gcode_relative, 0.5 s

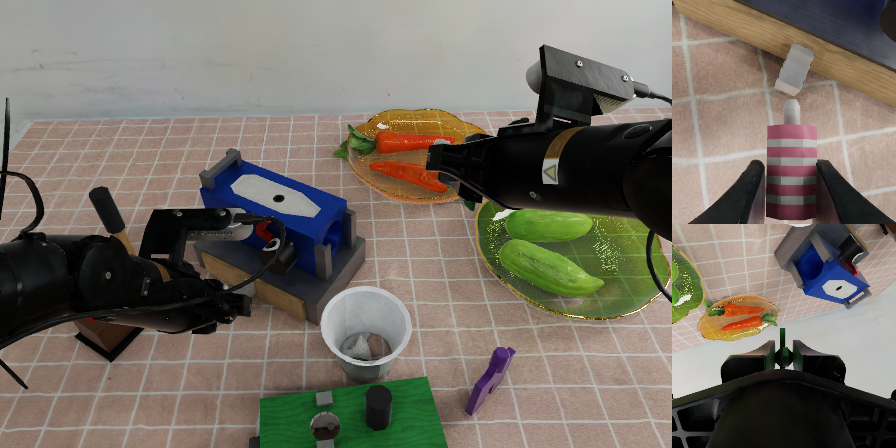R 367 -92 237, 73 35 -59, -15 92 35, 17. L 327 169 73, 44 -21 -87, -17 -97 15, 19. Camera 13 19 529, 70 1 -71, -1 -100 -3

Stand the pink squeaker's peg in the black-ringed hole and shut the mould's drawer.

T1 G91 G1 X0.0 Y0.0 Z0.0 A0.0 B0.0 C0.0 S0.0
T2 G91 G1 X15.2 Y-8.8 Z23.5 A-10.8 B6.6 C14.7 S0.0
